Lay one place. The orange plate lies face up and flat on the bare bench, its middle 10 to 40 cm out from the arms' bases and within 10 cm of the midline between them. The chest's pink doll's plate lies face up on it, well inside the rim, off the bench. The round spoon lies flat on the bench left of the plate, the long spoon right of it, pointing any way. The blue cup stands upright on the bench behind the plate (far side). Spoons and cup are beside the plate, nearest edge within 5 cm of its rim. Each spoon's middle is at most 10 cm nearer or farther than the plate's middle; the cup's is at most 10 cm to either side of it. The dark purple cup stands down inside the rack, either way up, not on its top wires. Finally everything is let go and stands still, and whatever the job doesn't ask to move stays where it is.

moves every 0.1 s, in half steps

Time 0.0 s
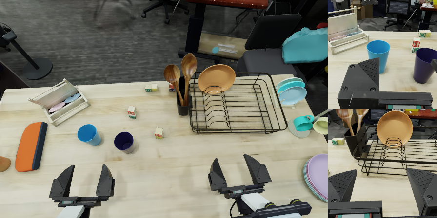C561 R555651286487507599599500513093 L438650281497504600600501503093

R501494516493502510500
R503488534489504519500
R506472559483508535492
R507430575491514545492
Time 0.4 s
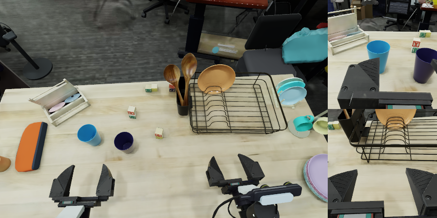C561 R555660291487526596599510511088 L438650281497504600600501503093

R509390599498522558489
R514376615499530568493
R518384638490538579487
R519400650482544587490
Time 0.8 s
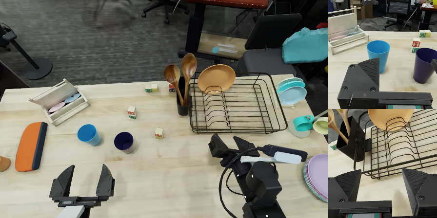C561 R554649309490536593591540495073 L438650281497504600600501503093

R524418660475552592486
R526438662471556594491
R526468658467558592488
R527490654465558588492
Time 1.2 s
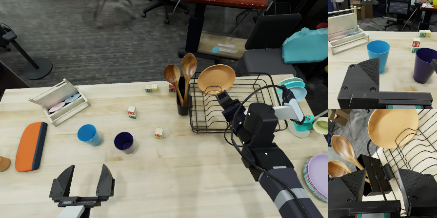C561 R556639339494546589562571467056 L438650281497504600600501503093

R528510642468554578490
R526520634471550570494
R526526614474544558493
R521526602478540551495
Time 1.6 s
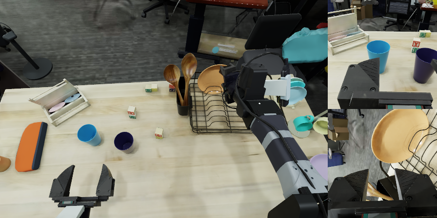C561 R558640361497555583530580448047 L438650281497504600600501503093

R516520579483532541494
R513518565483528535500
R515516545486522525500
R514514533489518519500
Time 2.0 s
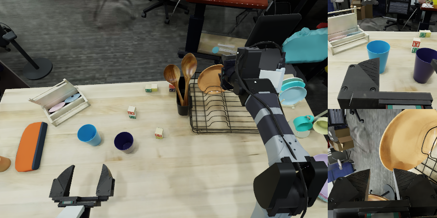C561 R559642375498560580506580440042 L438650281497504600600501503093

R511516513491512513500
R510512505493508508500
R510508501496504504500
R510504503
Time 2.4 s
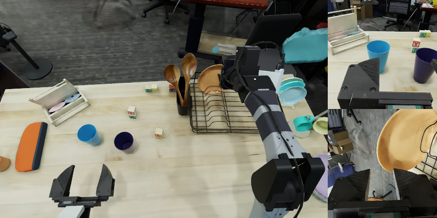C561 R559643376498563578502578437042 L438650281497504600600501503093

R508502505
R508500505
R506500504
R504500504
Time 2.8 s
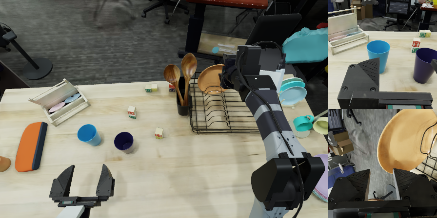C561 R560643376498563578501578437042 L438650281497504600600501503093

hold
hold
hold
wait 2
R509508521
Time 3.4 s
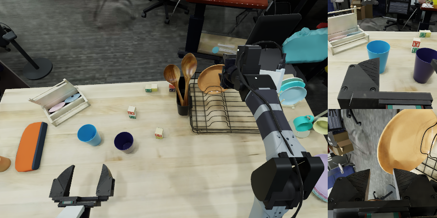C561 R560644377498563578501578437042 L438650281497504600600501503093

R515518539500502500500
R516530553
R514544551
R505542538
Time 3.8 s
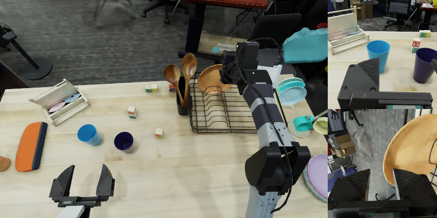C561 R563648385499562578499578438042 L438650281497504600600501503093

R500532528
R497516514
R498502506
R498498500500500498495
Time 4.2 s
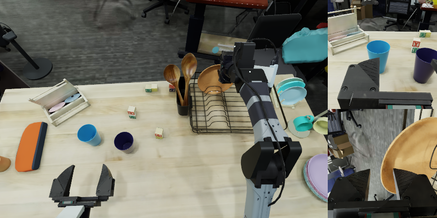C561 R563651388499563578499578437041 L438650281497504600600501503093

R500496500500500498495
R498498500500500498490
R498498500500500498490
R498500500500500498490
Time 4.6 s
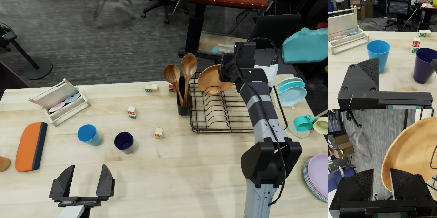C561 R563651388499563578499578437028 L438650281497504600600501503093

R500502500500500500490
R502502500500500500490
R502502500500500500490
R500502500500500500491
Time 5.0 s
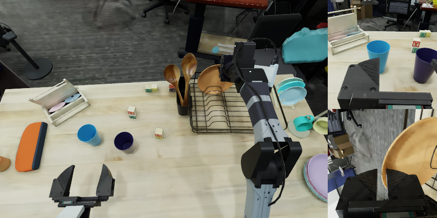C561 R563651388499563578499578437013 L438650281497504600600501503093

R500500500500500500493
R500500500500500500495
R500498502502500498495
R500498502
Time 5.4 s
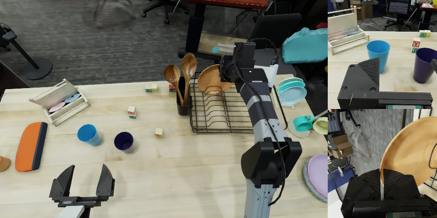C561 R563651388499564577499577436004 L438650281497504600600501503093

hold
R502498502
R502498502502500498505
hold
